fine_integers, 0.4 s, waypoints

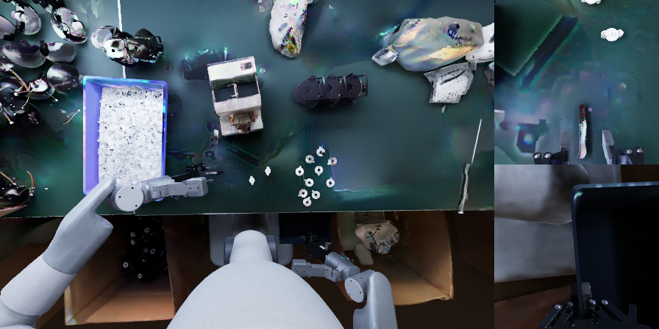R -30 -193 -58, 10 42 -90, 99 0 11, 3. L 231 139 36, 9 -63 -77, -99 -14 0, 32. Camera 329 2 734, -9 1 -100, -2 -100 -1
-2984,-19314,-5793,-19952,-20405,-5569,277,23101,13896,3577,19639,-17034,7029,3216

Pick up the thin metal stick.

-2992,-19302,-5786,-19944,-20402,-5567,0,23349,12251,1725,19661,-17022,7018,1560
